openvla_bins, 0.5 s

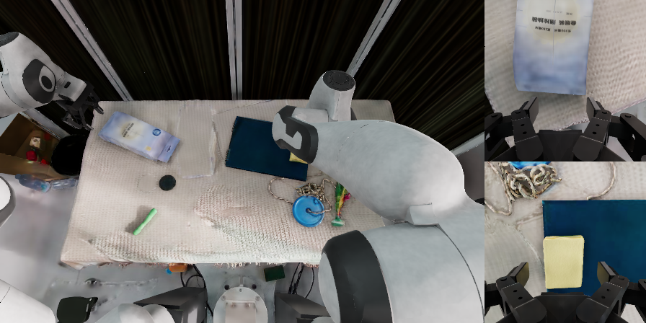R 207 -53 868, -1 38 93, -98 -19 7, 85. L -515 -148 906, 14 43 89, -33 87 -36, 60. Camera 879, 1 -38 -93

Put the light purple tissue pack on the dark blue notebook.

128 128 128 128 128 128 254 125 124 133 128 129 130 181
